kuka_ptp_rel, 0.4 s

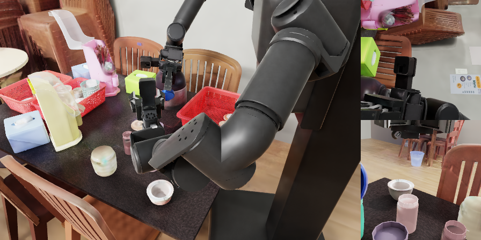R joints 79 -128 -37 -101 -131 23 36, 345 -107 208, -6 91 -40, 18 -39 -90, 60. L joints 131 127 88 -100 51 -31 -13, 395 1 262, 31 -95 0, -95 -31 -1, 77. Camera 169 759 700, 12 -81 -57, -99 -14 0

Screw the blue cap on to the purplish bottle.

R: PTP_REL {A1 3.51, A2 -4.75, A3 -2.66, A4 8.73, A5 -4.03, A6 3.81, A7 10.07}
R: GRIP(47.2)
L: GRIP(78.2)
